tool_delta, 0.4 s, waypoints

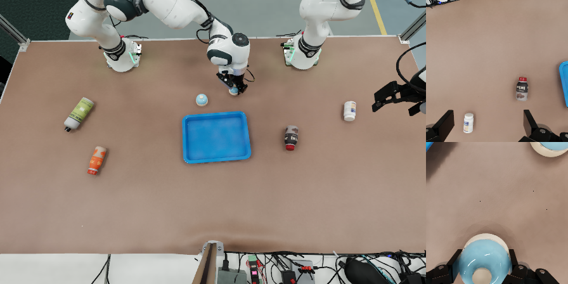R 98 1013 665, 0 100 0, -71 0 70, 64. L 480 535 276, 2 100 -4, -99 2 15, 90. Camera 1038, -2 94 33, 100 2 0

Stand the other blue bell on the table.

R494491517500500500459 L500500500
